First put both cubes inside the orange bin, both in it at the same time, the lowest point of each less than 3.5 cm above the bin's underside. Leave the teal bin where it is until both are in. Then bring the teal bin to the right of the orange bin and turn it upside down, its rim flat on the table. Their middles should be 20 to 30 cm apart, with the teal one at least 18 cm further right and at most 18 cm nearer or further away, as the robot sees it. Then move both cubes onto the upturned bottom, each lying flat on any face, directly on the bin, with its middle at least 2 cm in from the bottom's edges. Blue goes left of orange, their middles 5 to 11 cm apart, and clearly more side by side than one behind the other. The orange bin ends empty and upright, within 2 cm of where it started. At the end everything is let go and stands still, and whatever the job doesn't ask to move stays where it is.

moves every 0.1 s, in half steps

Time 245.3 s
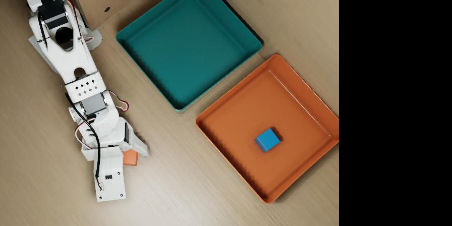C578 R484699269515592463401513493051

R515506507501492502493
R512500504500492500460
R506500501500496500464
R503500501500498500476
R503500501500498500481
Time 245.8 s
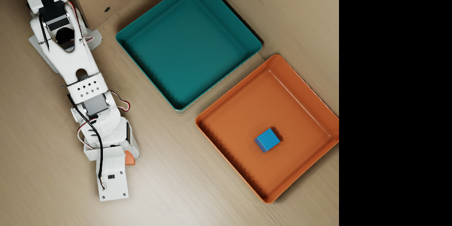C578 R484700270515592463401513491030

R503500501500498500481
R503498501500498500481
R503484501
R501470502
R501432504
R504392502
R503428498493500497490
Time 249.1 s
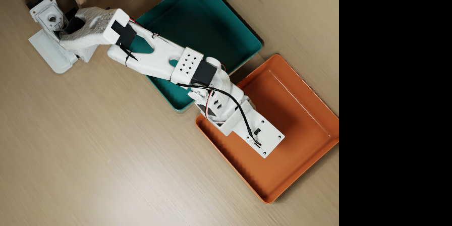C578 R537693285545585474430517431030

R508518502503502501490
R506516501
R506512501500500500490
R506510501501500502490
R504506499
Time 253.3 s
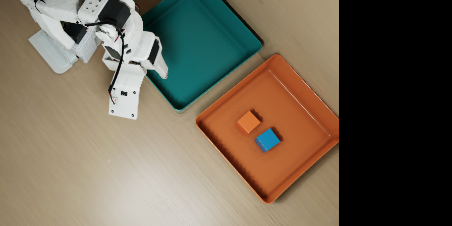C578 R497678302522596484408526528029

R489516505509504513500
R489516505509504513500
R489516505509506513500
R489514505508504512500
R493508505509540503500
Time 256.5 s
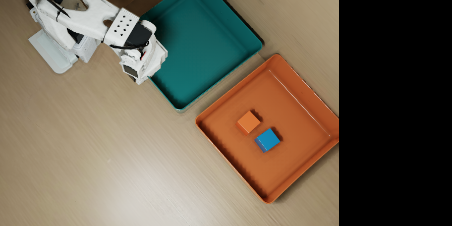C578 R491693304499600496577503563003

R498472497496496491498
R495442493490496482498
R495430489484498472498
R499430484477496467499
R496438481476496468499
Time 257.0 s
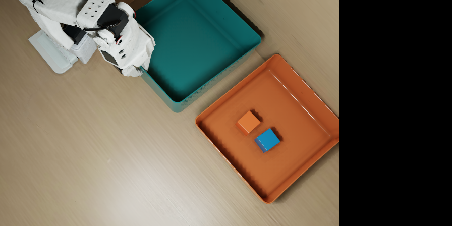C578 R490681302517598485574497567002

R498442479473496468499
R498464487484498480499
R499484496493500490499
R500492500
R500492500
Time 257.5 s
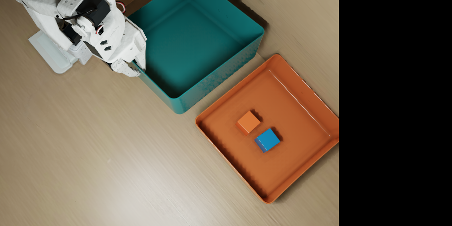C578 R490675300527593477573495568002

R500494500
R500494500
R500496500
R502496499
hold
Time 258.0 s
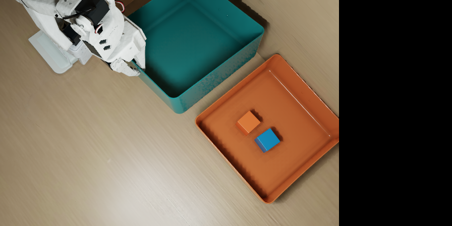C578 R490675300528593476573495568002

hold
hold
hold
R497480488489500491499
R491462477475500481499
R490452471467500477499
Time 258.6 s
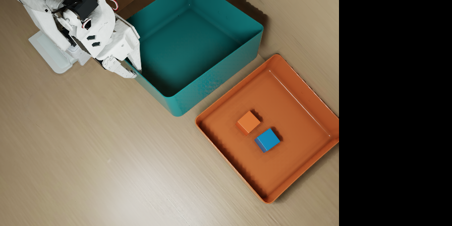C578 R488670297535588467572497569002

R491454472468498481499
R490448468464498486499
R490446464460500488499
R489444459461500493499
R486444459461500500499
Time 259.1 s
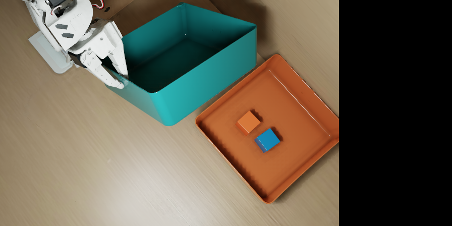C578 R485657288543569442571513569002

R488446455462500504499
R489448452464500508499
R490452454464500510499
R491456455465498512499
R495460457465498512499
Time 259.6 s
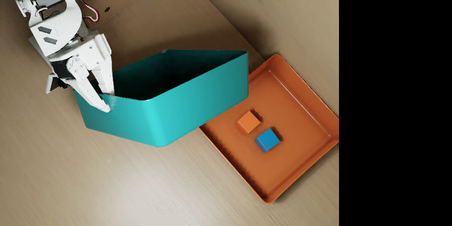C578 R482645276539551423566542562002

R498464458465496512499
R500470461466496514499
R501474463466496514499
R505478465465496512499
R507488464467496513499
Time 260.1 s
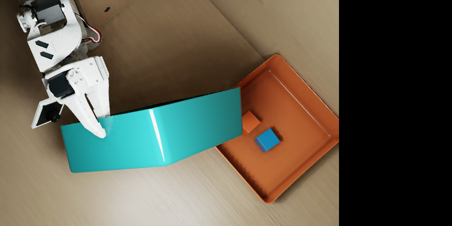C578 R483637267539528412557568546002

R509494467467496513499
R509494467466496514499
R513498469466496514499
R516502470466496511499
R521506474466496511499
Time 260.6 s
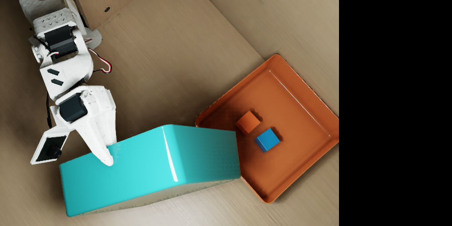C578 R486636258540503408547585523002

R526510477466494511499
R527514476466496511499
R527518476466498514499
R530522477465498512499
R530526477466498511499
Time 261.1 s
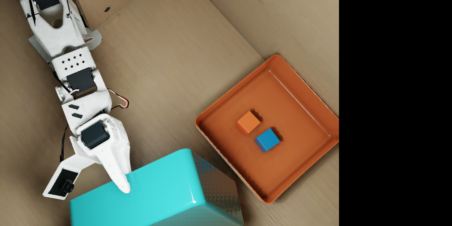C578 R491640251542478412537593494002

R534532479466500511499
R535538481465500512499
R536542482465500509499
R533536487467500505499
R525526495475500505499
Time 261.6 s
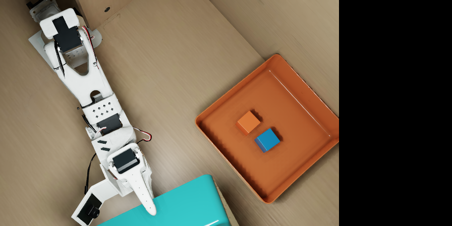C578 R499652246544460420526591469002

R521522498482500505499
R514516500484500501499
R514512503486500500499
R512510504487500502499
R509504503488500501499
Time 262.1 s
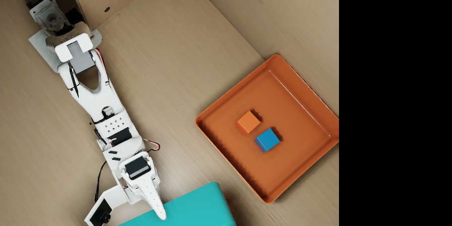C578 R502658245545455423522589461002

R507504503490500500499
R508504504490500500499
R509506503490500500499
R509506503493500500499
R505502504
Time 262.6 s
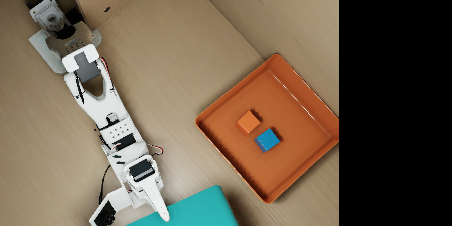C578 R503659244545451425521587456002

R503500505
R503500505
R503500505
R503500505
R503500505
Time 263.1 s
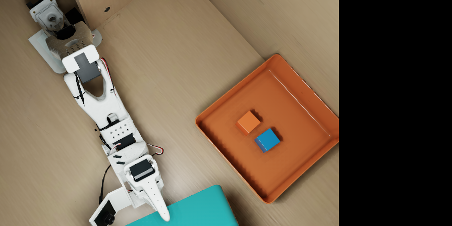C578 R503660244545451425521587456002

R504498502
R502498503
R502500503
hold
hold
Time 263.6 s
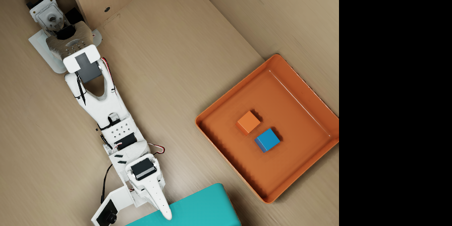C578 R504660245545451426522587455002

R495504503511500505514
R493510507522500511505
R493518507530500516506
R493528507537500518500
R493534507538500520511
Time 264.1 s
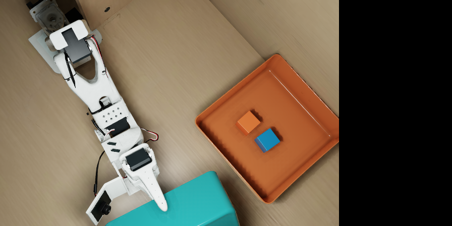C578 R502659248549466419514594469010

R493538507538500520509
R490548514536502524523
R486552522531502525519
R487554523523502530529
R489554522516502538520
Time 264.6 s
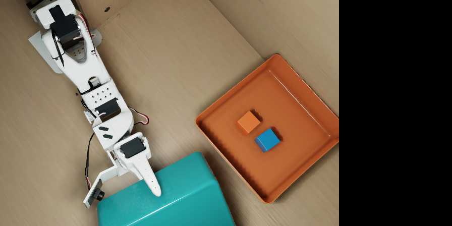C578 R500668252551495414492599490045

R490554521514500539532
R490554521512498538522
R491550518504498538526
R492548517499496537515
R494546516499494537519
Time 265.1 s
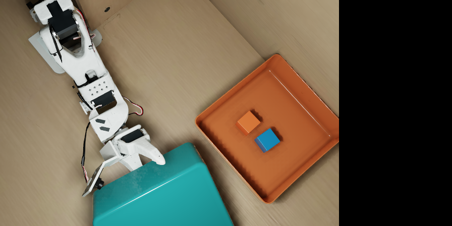C578 R498677256551511415461591488085

R494546516499494537512
R494546516498494536513
R494548516499492537508
R496548515499492537510
R496548515498492536507
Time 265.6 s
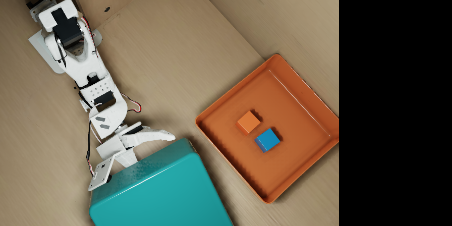C578 R498685259551520416436573478103

R493548515498492536510
R493548515499492537507
R495544513499490537505
R495540513499490537500
R495538513498490536500
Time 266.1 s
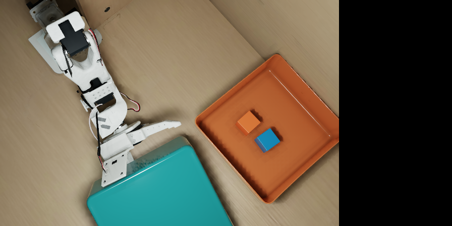C578 R497694261549530418418548468112

R493538512498490536500
R493532512498490536500
R493526512498488536500
R486524519505490533500
R483520529509492528500
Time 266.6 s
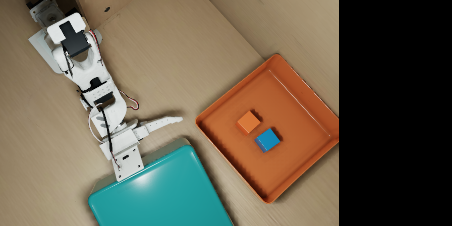C578 R496697263548538421412521457112

R477514537511494524500
R472514544516496520500
R473500542522498519495
R475488541526500521495
R484458526525500519480
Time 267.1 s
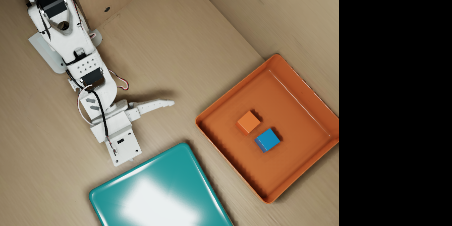C578 R490694272542556429411513457106

R487470516522502514483
R488444511523504513489
R490420507531504517482
R492398503531504517484
R495438503521504513489
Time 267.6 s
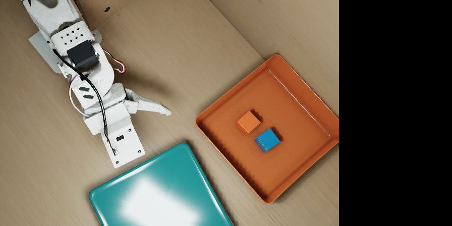C578 R490675273535572440409510460077

R496486501509502506500
R493516505511502505500
R492518506511502505500
R492516506509502506500
R493514505509502506500
R493516505509502506500
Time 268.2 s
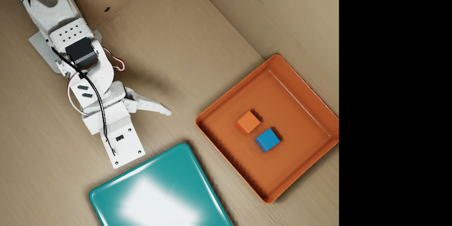C578 R490674273534574441409510460076

R495512503507502503500
R497506502
hold
hold
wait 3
R528504510503488501500
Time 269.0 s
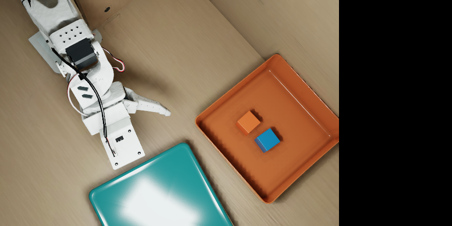C578 R490675274533576443409509460076

R557508516506476501500
R550506517503478501500
R551498511499482496490
R568500514502478496490
R576502516502476496494
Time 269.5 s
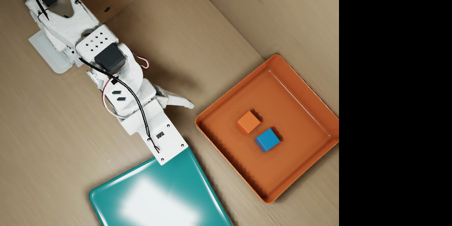C578 R503679278540580455418510444067

R550500509499486496500
R550498509499488496494
R567498512501484494494
R576502518501480494495
R550500512499488496500
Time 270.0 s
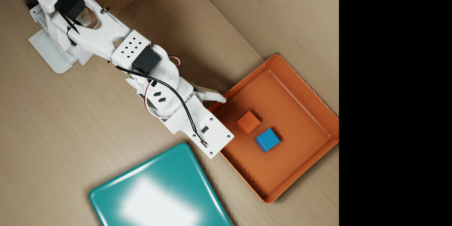C578 R518680281547580462426512434061

R550502512502490496491
R566504515502488496491
R570506517503486498494
R548504513502490499500
R531514510504494502500
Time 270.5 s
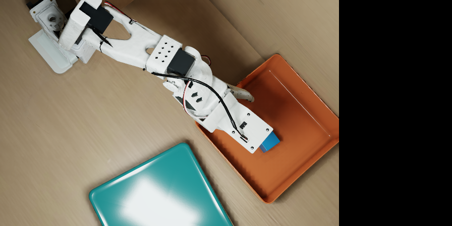C578 R531682283551580468433514428052

R523524509506496505500
R518524509505498507500
R516518509502498503500
R515514507501498502500
R513510505501498502500
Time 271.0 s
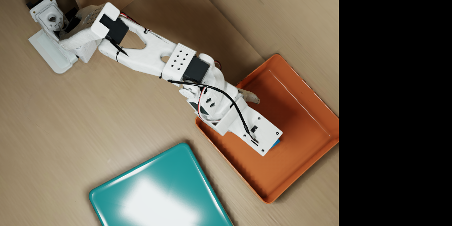C578 R534688284546584472433513427052

R512508507501498502500
R512508507503498501500
R512510507504500502500
R511508505
R508502504
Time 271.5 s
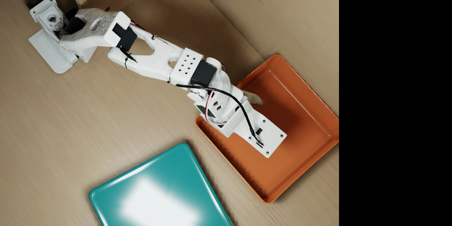C578 R536691284544586474433512427052

R506498505
R506496505
R506496505
R505496504
R503496505
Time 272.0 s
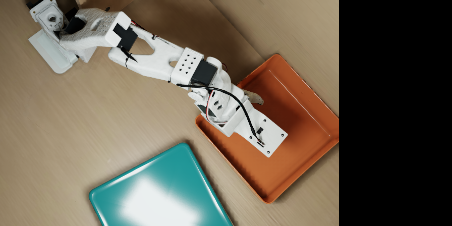C578 R536691284544586474433513427052

R503498505
hold
hold
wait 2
R502514496498498501500
R505530494
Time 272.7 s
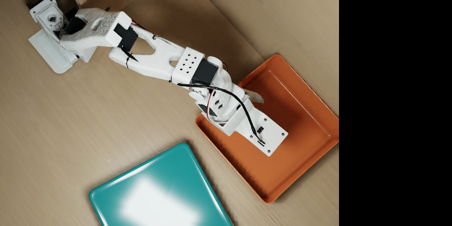C578 R537692285544586475433513427052

R507538493
R506538491
R506522498497498499492
R508504504499496498492
R506498505499496498461
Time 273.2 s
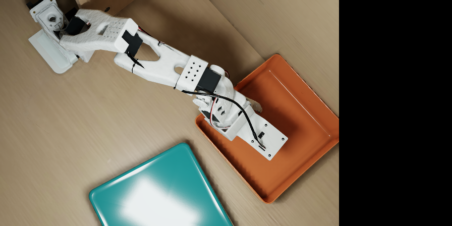C578 R538698284544586475434513426040

R504500502498498501465
R499502498498498501477
R499500498498498501482
R499502498501500502482
R499500498500500500482
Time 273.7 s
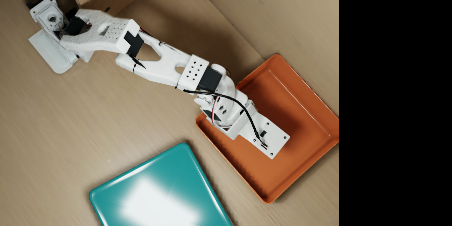C578 R539698284545586475434513426030

R497472499497498495490
R497444502493498490490
R487414492491502484490
R476398483489506481490
R482436488492504488490
